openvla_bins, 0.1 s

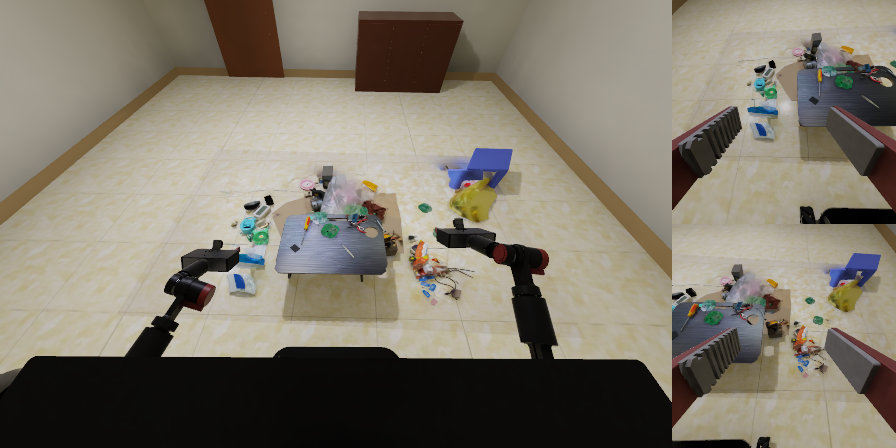R 412 23 841, 2 -17 98, 100 -2 -3, 70. L -403 95 849, -2 -18 98, 100 4 3, 70. Base. Camera 1164, 0 -61 -79

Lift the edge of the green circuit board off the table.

128 128 128 128 128 128 255 128 128 128 128 128 128 255 132 129 128
